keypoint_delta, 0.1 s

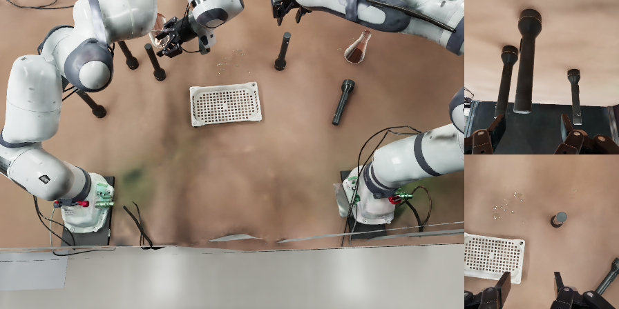R 166 723 672, -6 99 10, 98 3 21, 54. L -276 892 714, -84 54 -8, 11 2 -99, 69. Camera 1112, -1 95 31, 100 1 0

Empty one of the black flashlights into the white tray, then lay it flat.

R479508489501500509501498510 L522532486474478532499482524
